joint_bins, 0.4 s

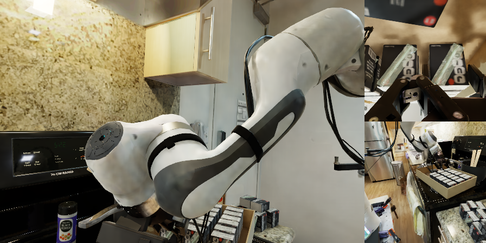R joints 7 25 16 -103 -51 102 133, 603 51 52, 5 -71 -70, 100 7 1, 56. Camera 330 532 325, 46 -89 0, -89 -46 5

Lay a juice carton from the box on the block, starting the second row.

129 128 129 129 130 127 128 106
